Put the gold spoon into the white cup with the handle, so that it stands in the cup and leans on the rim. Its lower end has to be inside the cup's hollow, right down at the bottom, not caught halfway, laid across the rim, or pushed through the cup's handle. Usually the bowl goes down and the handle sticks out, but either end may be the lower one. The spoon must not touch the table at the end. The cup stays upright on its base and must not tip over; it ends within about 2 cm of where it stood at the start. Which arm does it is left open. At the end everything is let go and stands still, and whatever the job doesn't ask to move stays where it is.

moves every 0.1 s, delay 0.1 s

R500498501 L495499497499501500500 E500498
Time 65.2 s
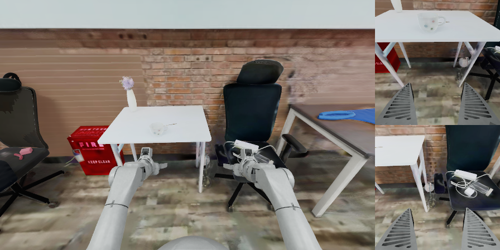C531 R570657410501563578600501498119e554603263 L455662410502566575600499498119e439603266 E500530

R500495502502500500500 L489498495499502500500
R500493504 L485498494499503501500
R500494503503500500500 L486499493498503501500
R500495502 L488500493
R500495501502500500500 L488499494498502500500
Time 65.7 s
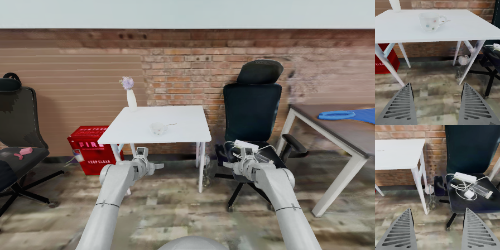C531 R570655411501561579600501498119e554603262 L450661408505567574600499494119e434602265 E500530

R500494502 L488499493498503500500
R500494502502500500500 L485497493498502501500
R500494502503500500500 L486497493498502501500
R500494502 L486498493498503501500
R500494501502500500500 L485498493499503501500
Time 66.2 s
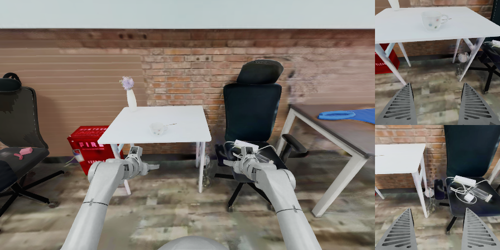C531 R570651412501558582600501498119e554603261 L444660405507569572599500490119e428600265 E500530

R500493502 L485498493498503501500
R501496501502500500500 L489499494
R501495501 L489497495499502500500
R500494501502500500500 L489496494499503500500
R500494501 L485497493498503501500
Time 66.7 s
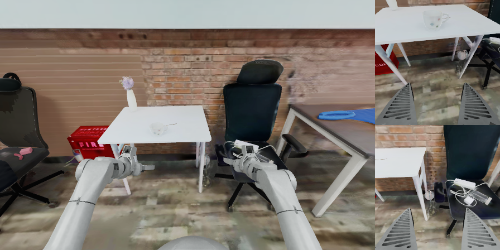C531 R570648413501555583600501498119e554603260 L438658403510571570599501485119e421598264 E500530

R501494501502500500500 L485497493498503501500
R501494501 L486496493498503501500
R501494500502500500500 L486496493498503501500
R501493501 L486496493498503501500
R501495500 L488498495
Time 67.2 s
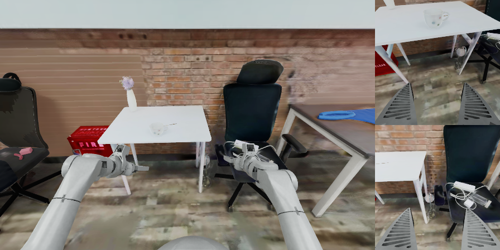C531 R570645414501553585600501498119e554603260 L432656400513573567598502479119e413594264 E500530

R501495500501500500500 L489497494498502500500
R501495501 L489497493497503500500
R501494501502500500500 L485496493498503501500
R501493501 L485494494498503501500
R501493500502500499500 L486495494498503501500
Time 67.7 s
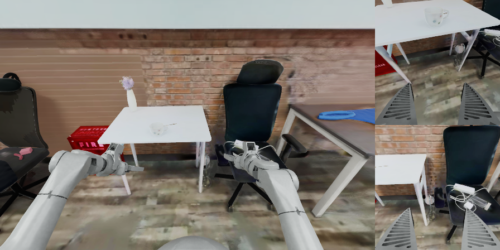C531 R570642415501551586600501498119e554603259 L426654397516575564597502474119e406589264 E500530

R501494500 L485495494498503501500
R501494500501500500500 L485494494498503501500
R500495500 L488495496
R500496500501500500500 L489494497499503500500
R501496500 L490494495498504500500e484483501
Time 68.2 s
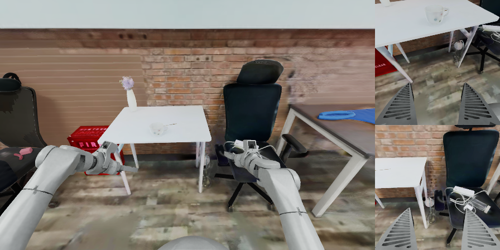C531 R570638415501549587600501498119e554603259 L420651394518577561595502469119e400584264 E500530

R501494500502500500500 L485492496498503501500
R501493500 L485491496498504502500
R501494500 L488491496498504501500
R501494500501501500500 L488492496499504501500
R501494501 L488492495499504501500
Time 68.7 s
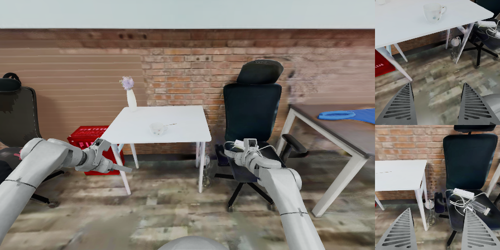C531 R570635415502547588600501498119e554603258 L414647392521579557593502463119e393576265 E500530

R501495500501500499500 L489494496498503501500
R501495500 L489494496498503501500
R501494500501500499500 L490491496498503501500
R500494500 L489490496498504501500
R500494500501500500500 L489490496498504501500
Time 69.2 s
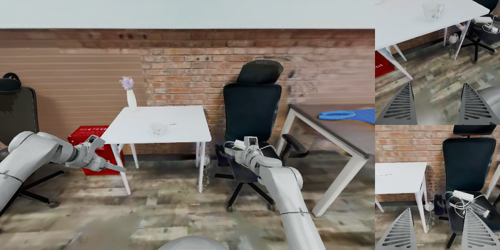C531 R570632416502545589600501498119e554603258 L408644389523582553590502457119e389569265 E500530

R500494500501500500500 L488489497499504501500
R500494500502500500500 L489490496498504501500
R501495500 L490491496498504501500
R501496499 L491491498499503500500
R501495499 L492492498499503500500
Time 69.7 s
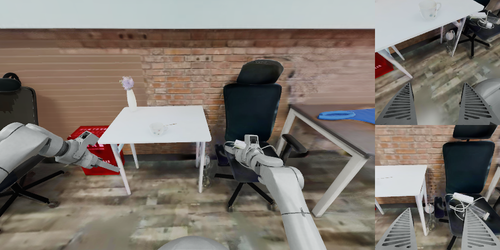C531 R570628416502543590600501498119e554604258 L403640387525584548587502451119e385561267 E500530

R500496499501500500500 L494492498499503501500
R500497500 L494491499499503501500
R500497500 L495492498e495484504
R500496500 L494492499499502500500
R500497500 L492494498498502501500
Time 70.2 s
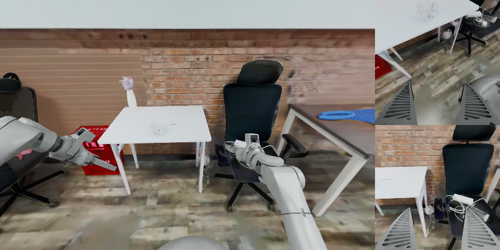C531 R570626416502542591600500498119e554604258 L401636386527585545585501447119e383555268 E500530

R501497500 L494492500499502501500
R501496500501500499500 L496493501
R500496501 L496495500500502501500
R500497500 L497496499
R501498500 L495495499499501500500
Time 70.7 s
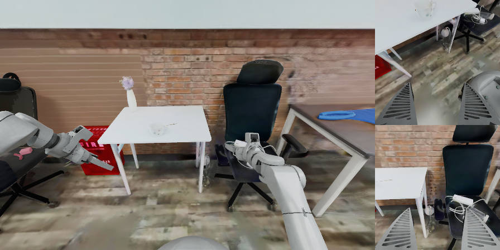C531 R570625416502542591600500498119e554604258 L399634385528586543583501444119e382551269 E500530

R501498500 L495495499499501500500
R501498500 L495494501500502501500
R501498500 L496495500
R501497500501501500500 L495495500500501501500e498488502
R501496500 L495496499499501501500e498487503
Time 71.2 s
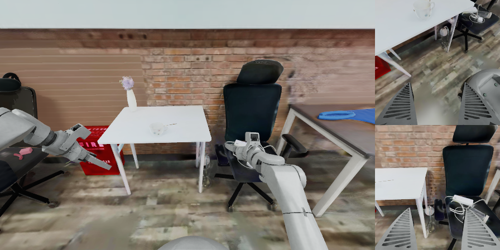C531 R570624416502541591600500498119e554604258 L398632384529587541581500442119e382548270 E500530

R501496500 L493494500
R502498500 L496493501500502500500
L499497500
L498498501
hold
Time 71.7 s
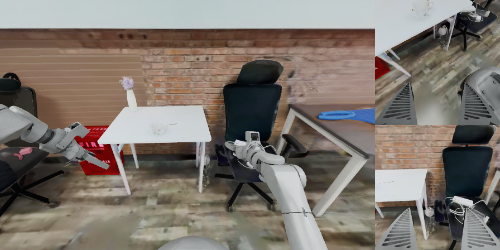C531 R570623416502541591600501497119e554604258 L396630384529587539580500440119e381544271 E500530

hold
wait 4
B504503495
B509505490
B513508486
B516510484
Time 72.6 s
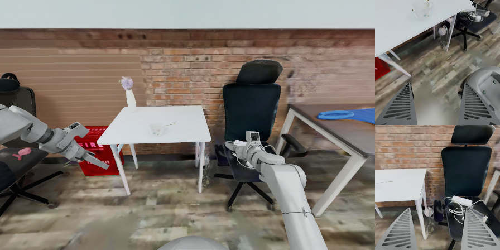C531 R571623416503541591600500497119e553604258 L396630385529587539580500440119e381544272 E500530

B518512484
B518512484
B518512484
B518512484
B518512484
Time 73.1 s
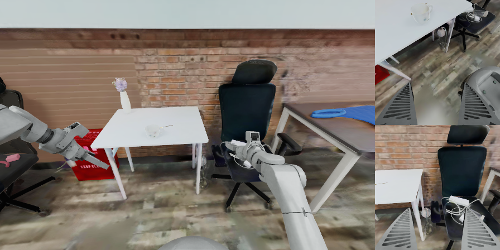C531 R568624414502541591600500497119e552605255 L394632381529587539580500441119e380546268 E500530

B518512484
B518512484
B518512484
B518512484
B518512484
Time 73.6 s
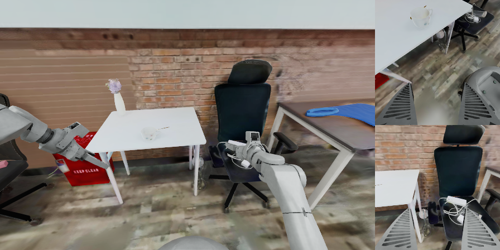C531 R570625416502541591600500497119e554605257 L395632383529587539580500441119e381546270 E500530

B519512484
B519512484
B519512484
B518512484
B518512484
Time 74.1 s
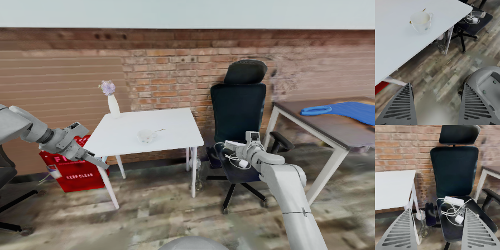C531 R567623417503541591600500496119e549603259 L392630387530587539580500439119e376544274 E500530

B518512484
B518512484
B518513484
B518513484
B518513484
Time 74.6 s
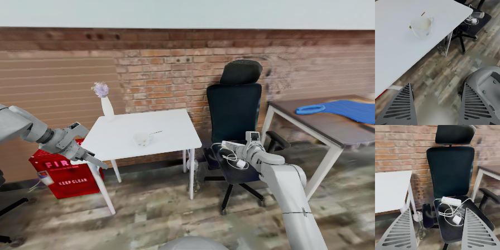C530 R569625416502541591600500498119e553605258 L394632383529587540580500441119e380546271 E500530

B518512484
B518512484
B518512484
B518512484
B518512484
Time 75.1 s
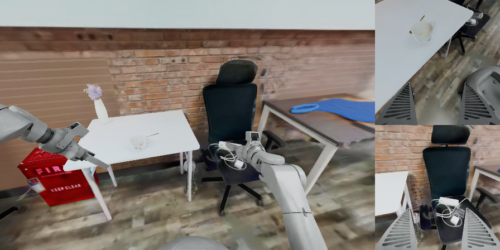C530 R571622417502541591600500498119e556603258 L397630383529587540581500441119e384544270 E500530

B518512484
B518512484
B518512484
B518513484
B518513484
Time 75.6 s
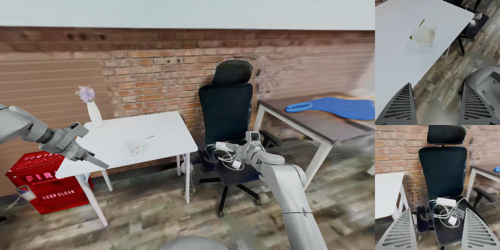C532 R568629411502541591600500498119e553610252 L394636377529587540581500441119e381550264 E500530

B518513484
B518512484
B518512484
B518512484
B518512484
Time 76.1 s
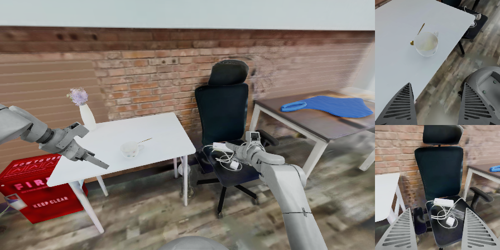C531 R570624416501541591600500498119e556605257 L396632381529587540581500441119e383546268 E500530

B518512485
B518513484
B518513484
B518513484
B518512484
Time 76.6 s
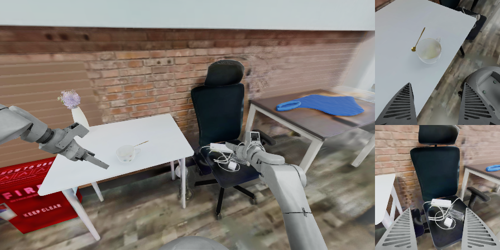C530 R570623418502541591600500498119e555604259 L395630384529587540581500441119e382544271 E500530

B518512484
B517512484
B517512484
B517513484
B518513484
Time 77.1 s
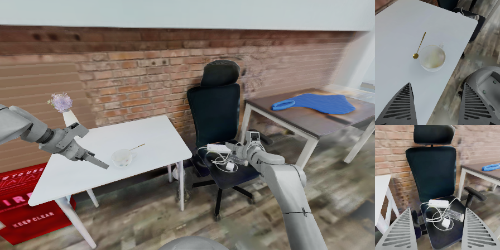C531 R571624416502541591600500497119e555605258 L397631384529587540580500441119e383545271 E500530

B518513484
B518513484
B518512484
B518512484
B518512484
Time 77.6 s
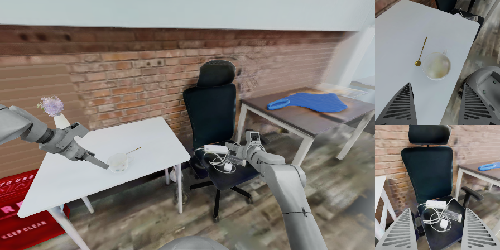C532 R568628410503541591600500497119e551609252 L393635378529587539580500440119e378549265 E500530

B518512484
B517513484
B517513484
B517513484
B517512484
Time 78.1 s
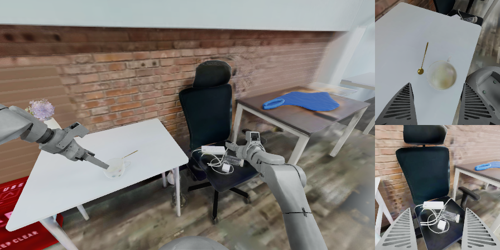C530 R567621413503541591600500496119e550602255 L392629383529587539580500439119e377543270 E500530

B518512484
B518512484
B518512484
B518513485
B517513484
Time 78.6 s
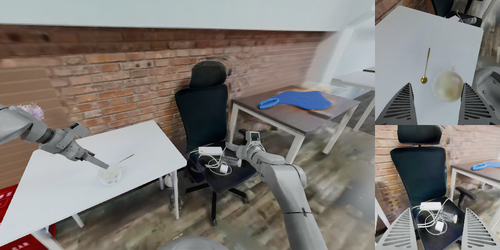C530 R571621416502541591600500498119e556602257 L397629382529587540581500441119e383543269 E500530

B517513484
B517513484
B517512484
B518512484
B518512484
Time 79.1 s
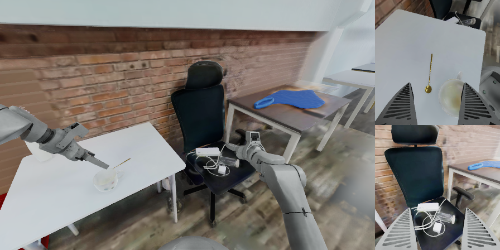C530 R566626417502541591600500497119e550606259 L392633385529587539580500440119e377547272 E500530

B518513484
B518513484
B517513484
B517513484
B513510489
